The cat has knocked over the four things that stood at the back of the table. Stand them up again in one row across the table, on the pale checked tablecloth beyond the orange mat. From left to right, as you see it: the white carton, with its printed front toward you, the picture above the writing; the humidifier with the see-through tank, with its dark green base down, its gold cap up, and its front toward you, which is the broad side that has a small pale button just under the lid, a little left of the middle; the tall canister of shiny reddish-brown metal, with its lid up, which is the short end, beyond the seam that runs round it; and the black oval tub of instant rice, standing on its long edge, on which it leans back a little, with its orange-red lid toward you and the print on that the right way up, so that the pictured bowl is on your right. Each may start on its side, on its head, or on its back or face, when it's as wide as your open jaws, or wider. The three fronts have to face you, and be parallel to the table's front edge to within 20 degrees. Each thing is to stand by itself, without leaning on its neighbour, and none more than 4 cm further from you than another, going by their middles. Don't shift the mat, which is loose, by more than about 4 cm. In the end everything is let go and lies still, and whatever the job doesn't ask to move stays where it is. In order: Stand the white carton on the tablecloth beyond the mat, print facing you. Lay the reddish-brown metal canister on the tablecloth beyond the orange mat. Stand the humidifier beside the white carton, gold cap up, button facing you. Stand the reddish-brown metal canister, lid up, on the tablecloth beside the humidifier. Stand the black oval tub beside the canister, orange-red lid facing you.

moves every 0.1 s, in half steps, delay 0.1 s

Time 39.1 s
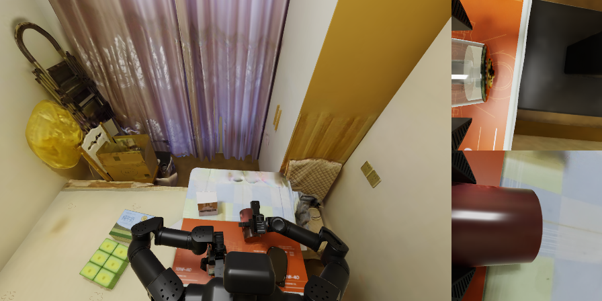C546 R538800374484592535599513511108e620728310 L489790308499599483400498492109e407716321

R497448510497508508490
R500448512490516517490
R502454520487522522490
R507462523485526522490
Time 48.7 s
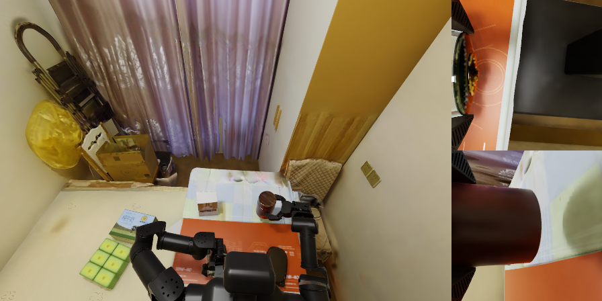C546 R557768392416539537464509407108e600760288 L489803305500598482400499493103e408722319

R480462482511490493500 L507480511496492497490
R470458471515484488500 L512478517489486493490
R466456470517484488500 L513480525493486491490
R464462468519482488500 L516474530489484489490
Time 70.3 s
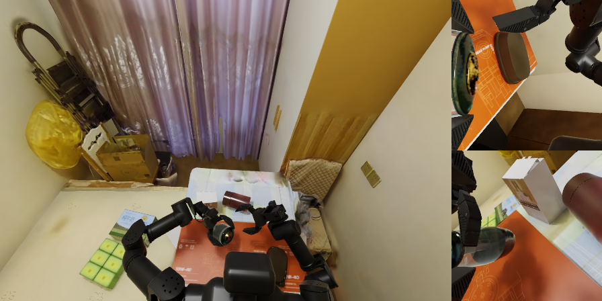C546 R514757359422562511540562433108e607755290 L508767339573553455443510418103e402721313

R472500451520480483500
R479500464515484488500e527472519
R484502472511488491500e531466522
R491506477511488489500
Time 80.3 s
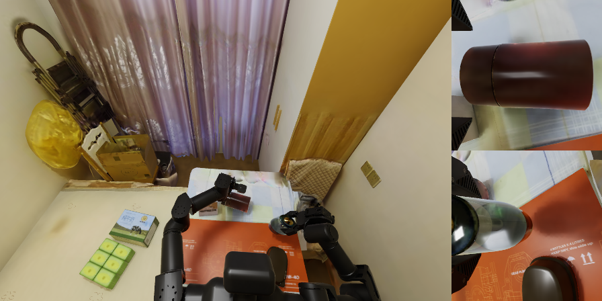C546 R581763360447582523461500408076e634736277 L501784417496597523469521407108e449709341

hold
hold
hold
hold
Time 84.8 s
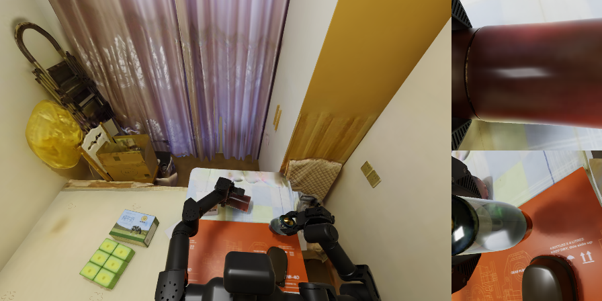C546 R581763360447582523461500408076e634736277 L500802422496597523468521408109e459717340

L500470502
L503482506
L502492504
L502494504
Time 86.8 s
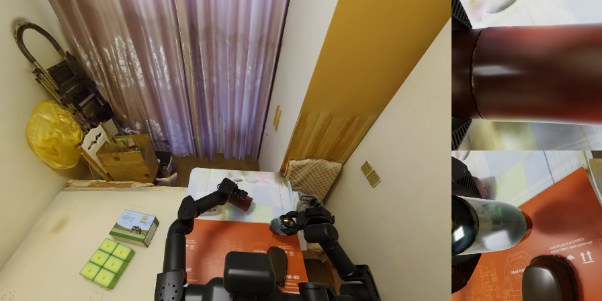C546 R581763360447582523461500408076e634736277 L504793427494591541451533419108e453713341

L525462523525522509490
L527462519525522509490
L526462517525522509490
L528462513525522509490
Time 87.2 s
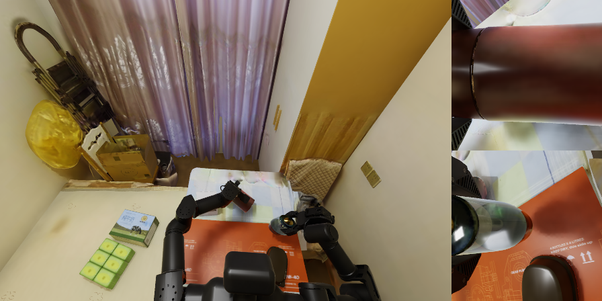C546 R581763360447582523461500408076e634736277 L508788430495583555438541433108e451711341

L530462512527522509490
L531464508527522509490e490500499
L533464506525522509490
L534468500523520509490
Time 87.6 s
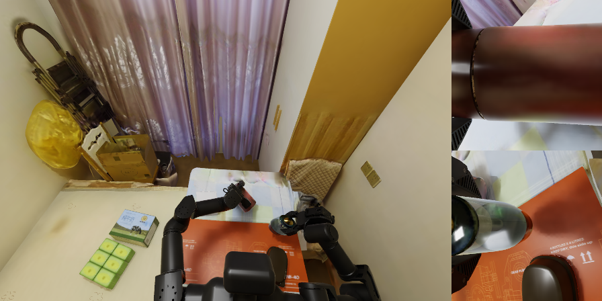C546 R581763360447582523461500408076e634736277 L515780433501569572424548456108e449710341

L534468498525522509490
L536468498525522509490
L533470494525522509490
L535470492525522509490
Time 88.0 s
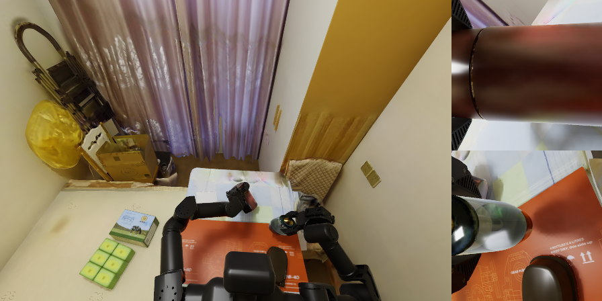C546 R581763360447582523461500408076e634736277 L522775432509556582415548477108e448709341

L537472487525522509490
L536474485525522509490
L536474483525522509490e496508499
L538478479525522509490e496510499
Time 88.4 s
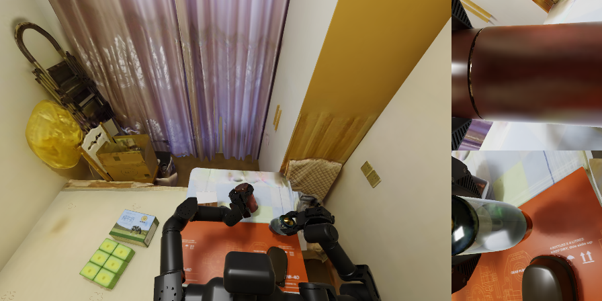C546 R581763360447582523461500408076e634736277 L530770429520541589410544500108e447709341

L533482478523520507490
L533482476525522509490
L537484471525522509490
L536486469523522509490
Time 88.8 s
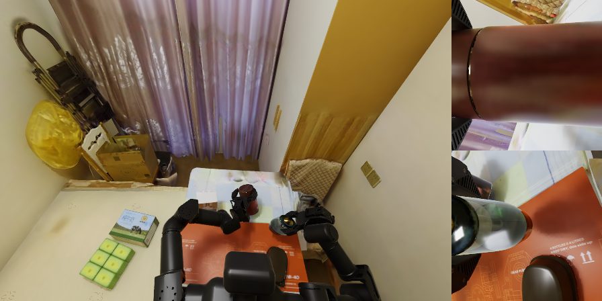C546 R581763360447582523461500408076e634736277 L537767424532526591409535522108e447710341

L536488467523522509490
L534490466525522509490e500516498
L534492464525522509490e498520496
L526496465523520509490
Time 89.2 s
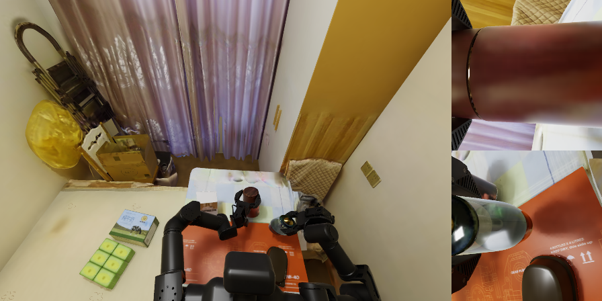C546 R581763360447582523461500408076e634736277 L545765417546513588413523543108e448712340

L522498469521518507490
L516498480515512504490
L514500482510510503490
L514500480513510504490
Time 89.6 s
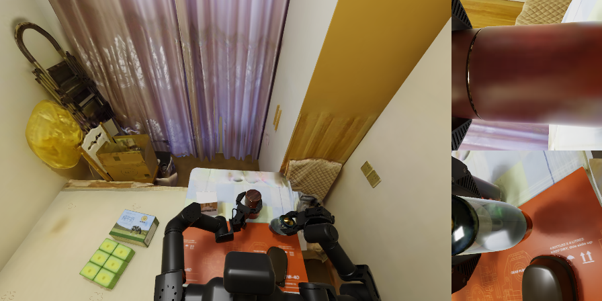C546 R581763360447582523461500408076e634736277 L549764411556504583417512555108e448714340

L514500480511510505490e491518495
L510500485508508503490e487520494
L507500491506506499490
L509500489506506501490
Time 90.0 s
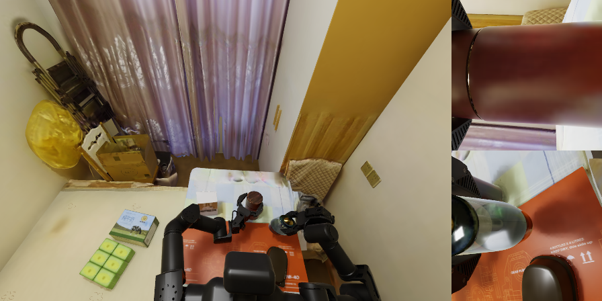C546 R581763360447582523461500408076e634736277 L551765407561499579421505561108e447716339

L506502487506506503490
L508502487506506503490
L507502491504504501490
L503500496e494512497
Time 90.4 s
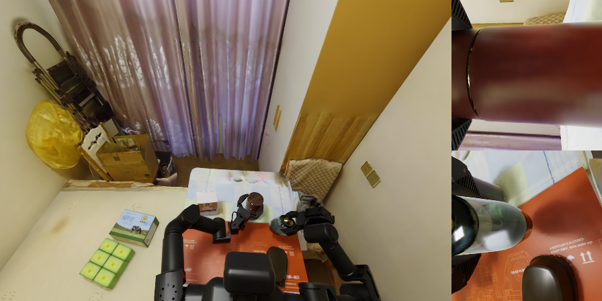C546 R581763360447582523461500408076e634736277 L552765405564497577423501564108e447717339

Le494510497
hold
hold
hold
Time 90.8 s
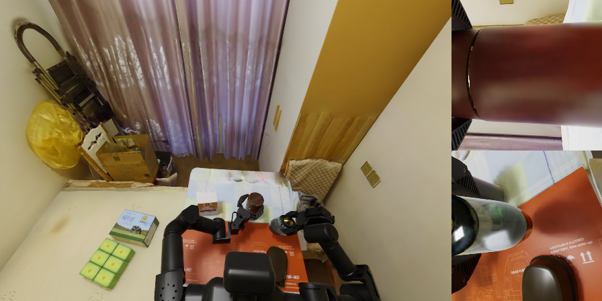C546 R581763360447582523461500408076e634736277 L552765405565497576424500565108e447718339

L502500500502500498490
L502498502503500496490
L502498502503500496490
L502498504503500496490
L502500502
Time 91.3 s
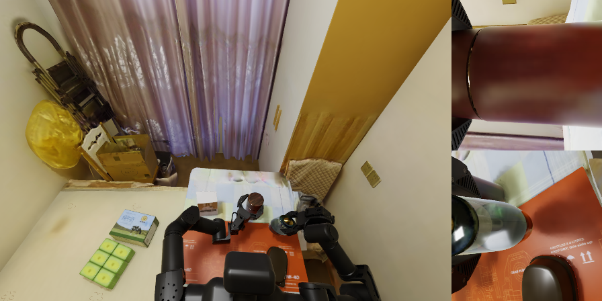C546 R581763360447582523461500408076e634736277 L552765405565494576424501565108e447720338

L502502502e495516495
Le493516493
L498504502
L498504500500500500514
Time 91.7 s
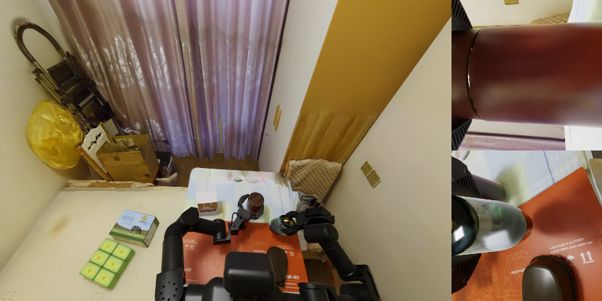C546 R581763360447582523461500408076e634736277 L553765405565492576424501565108e447723337

hold
hold
L496500502
L496500502
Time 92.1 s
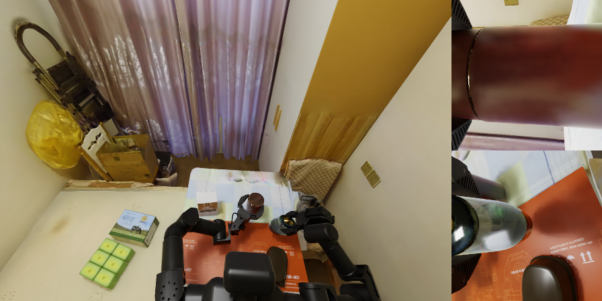C546 R581763360447582523461500408076e634736277 L553765405565492576424501565109e447723337

L496500502
L496500500
L494498499
L494498499
L494498497
L494498497
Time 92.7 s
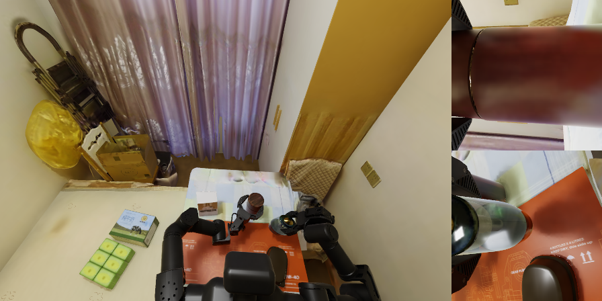C546 R581763360447582523461500408076e634736277 L552766404565493576424501565109e446723337

L494498497e487508496
L496496497e485508496
L498496498
hold
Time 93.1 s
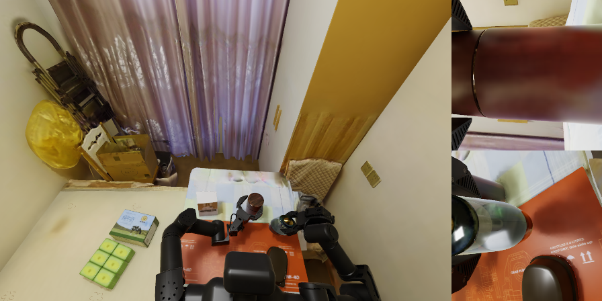C546 R581763360447582523461500408076e634736277 L551765403565493576424501565109e444724336

hold
hold
L493498493
L488498485
L478498472
